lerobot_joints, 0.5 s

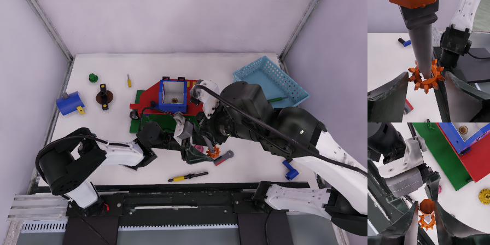R joints 56 66 85 -59 2 -1, 165 -74 323, 47 62 -63, 82 -57 5, 20. L joints -54 101 37 72 46 -16, 142 -109 194, -18 -98 12, -97 20 14, 47. Camera -89 -10 837, 47 -2 -88, -2 -100 1
{"right_j1.pos": 55.8, "right_j2.pos": 65.9, "right_j3.pos": 85.3, "right_j4.pos": -59.5, "right_j5.pos": 2.2, "right_j6.pos": -1.4, "right_grip.pos": 24, "left_j1.pos": -53.7, "left_j2.pos": 100.6, "left_j3.pos": 37.2, "left_j4.pos": 72.5, "left_j5.pos": 46.1, "left_j6.pos": -15.5, "left_grip.pos": 55}

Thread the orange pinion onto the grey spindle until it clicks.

{"right_j1.pos": 55.9, "right_j2.pos": 65.9, "right_j3.pos": 85.3, "right_j4.pos": -59.5, "right_j5.pos": 2.2, "right_j6.pos": -1.4, "right_grip.pos": 0, "left_j1.pos": -53.0, "left_j2.pos": 98.7, "left_j3.pos": 37.6, "left_j4.pos": 69.9, "left_j5.pos": 46.8, "left_j6.pos": -14.9, "left_grip.pos": 1}
